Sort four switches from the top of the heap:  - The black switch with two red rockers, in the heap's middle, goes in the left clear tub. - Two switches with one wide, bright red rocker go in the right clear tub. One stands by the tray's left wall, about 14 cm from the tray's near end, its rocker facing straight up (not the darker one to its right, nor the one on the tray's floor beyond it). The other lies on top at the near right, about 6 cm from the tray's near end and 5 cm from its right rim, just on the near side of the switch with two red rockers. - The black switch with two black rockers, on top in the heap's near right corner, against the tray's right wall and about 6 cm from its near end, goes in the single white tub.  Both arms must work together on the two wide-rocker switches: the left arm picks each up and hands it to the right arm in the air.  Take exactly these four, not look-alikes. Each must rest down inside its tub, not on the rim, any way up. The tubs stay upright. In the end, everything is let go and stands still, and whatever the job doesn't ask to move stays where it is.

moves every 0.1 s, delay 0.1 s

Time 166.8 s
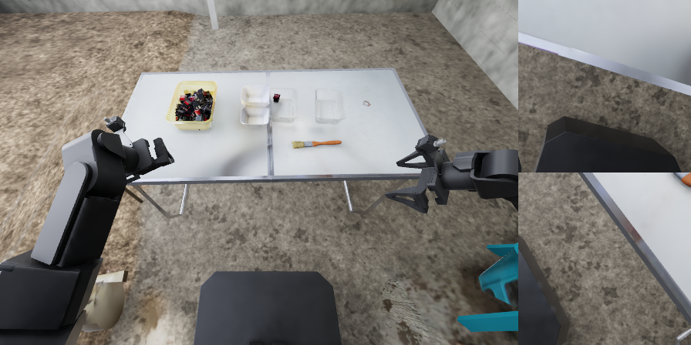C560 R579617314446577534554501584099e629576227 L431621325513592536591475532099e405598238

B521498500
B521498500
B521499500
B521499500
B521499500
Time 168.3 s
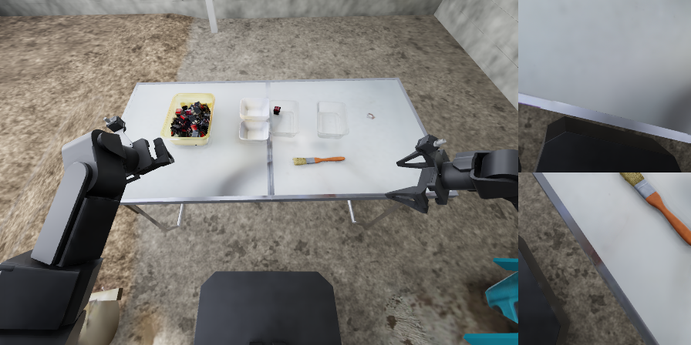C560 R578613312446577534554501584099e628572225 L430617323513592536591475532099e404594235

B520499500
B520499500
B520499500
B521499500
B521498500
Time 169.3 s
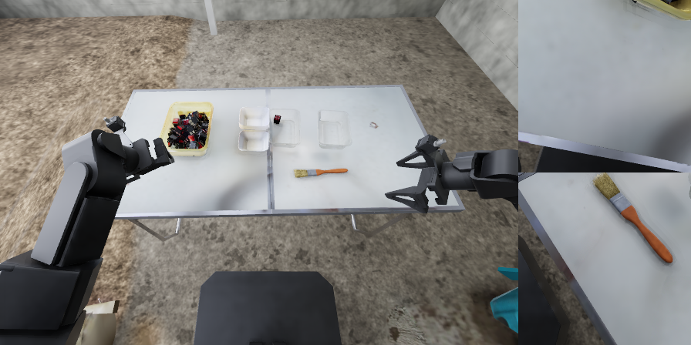C561 R579615310446577534554501584099e629574222 L431619321513592536591475532099e406596233

B521499500
B520499500
B520499500
B520499500
B520498500
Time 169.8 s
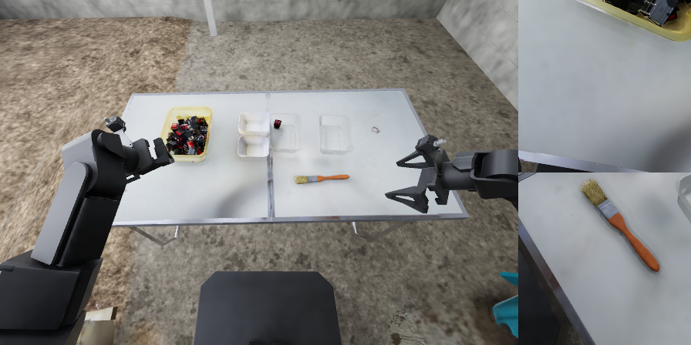C560 R578612313446577534554501584099e627570225 L430615326513592536591475531099e404592238

B521498500
B521498500
B521499500
B521499500
B521499500
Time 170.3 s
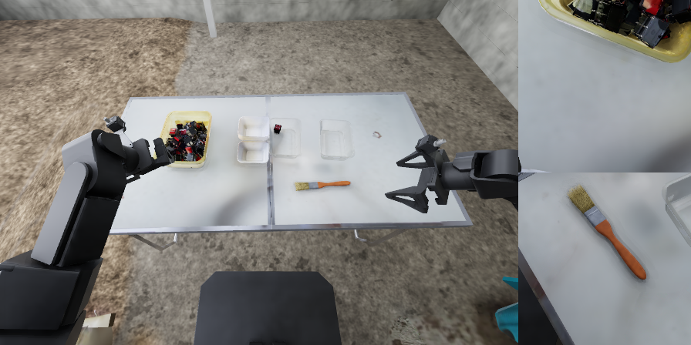C561 R580614308446577535555501584099e629572221 L432617321513592536592475531099e405594233

B521499500
B521499500
B521499500
B521499500
B520498500
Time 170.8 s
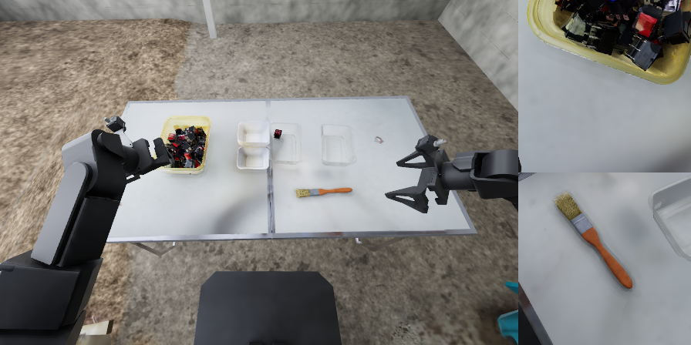C560 R580611311446577534554501584099e630570223 L432615322513592536591475532099e407592234

B520498500
B520498500
B521499500
B521499500
B521499500
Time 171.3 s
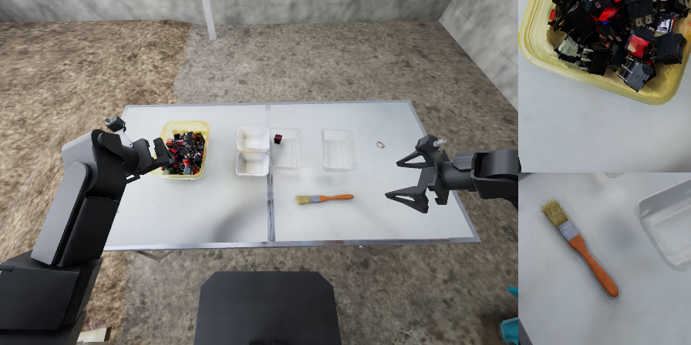C560 R581612312446577534553501585099e631570225 L433615323513592536591475532099e408593235

B521499500
B521499500
B520499500
B520499500
B520499500
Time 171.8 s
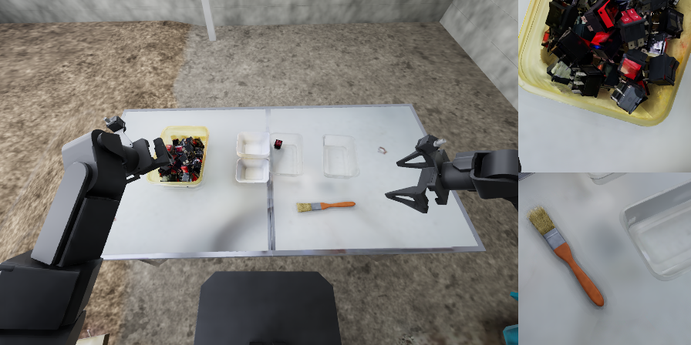C561 R581613309446577534554501584099e631571222 L433616321513592536591475532099e407593233

B521498500
B521498500
B521498500
B521499500
B521499500
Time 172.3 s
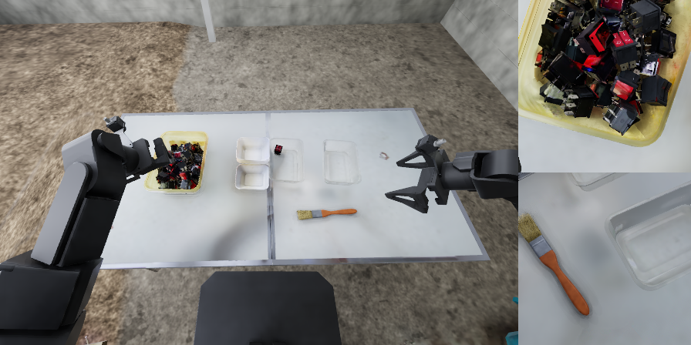C561 R581611310446577534553501585099e631570223 L432615321513592536591475533099e407592233

B521499500
B521499500
B521499500
B521499500
B520498500
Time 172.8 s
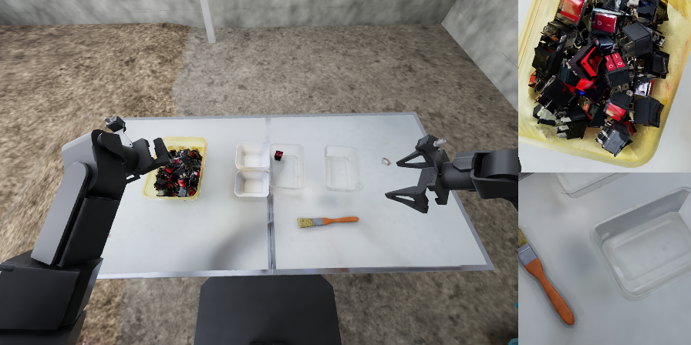C560 R582615311445577534553501585099e633573224 L434618322513592536591475533099e409595233

B520498500
B515498500
B511499500
B506499500
hold
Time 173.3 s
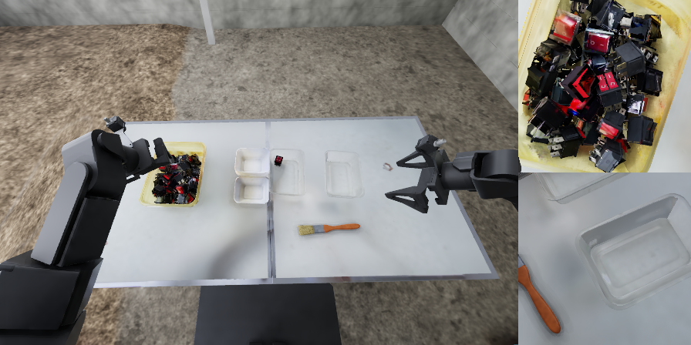C560 R575612309446577534554501584099e625571221 L427616321513592536591475532099e402593233

hold
hold
hold
L501501501499498501460
L502503502497497501460
L507506505493495503460e492491525
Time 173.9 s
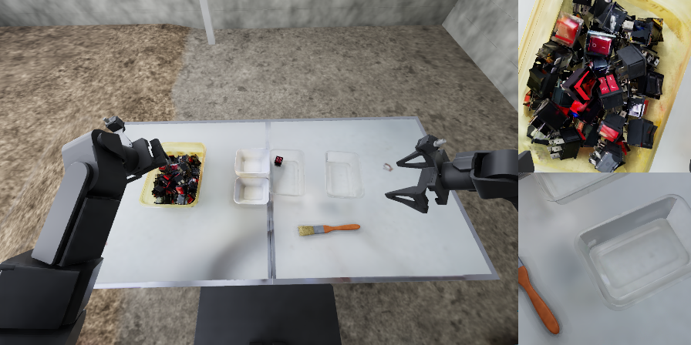C560 R575612309446577534554501584099e625571221 L427616321512593536591475534074e401592235

L508510507489492504469e481478540
L507511509486493506484
L503511509486491506500
L504513509486492508500
L505515507485492507500
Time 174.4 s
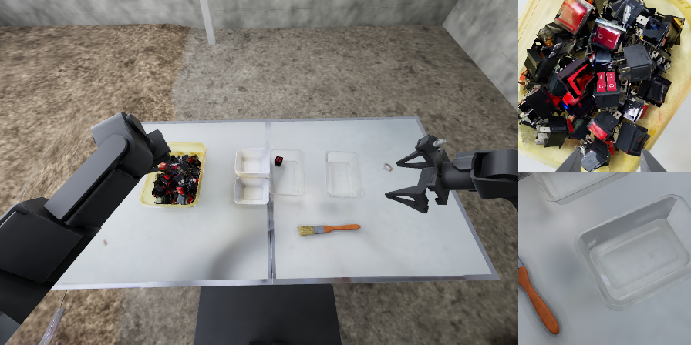C560 R575612309446577534554501584099e625571221 L432619324503598518584488553032e394580255

L503518507487493507500
L499519506490493506500
L502520502491494503500
L507518500494498501500
L507513501e506500507
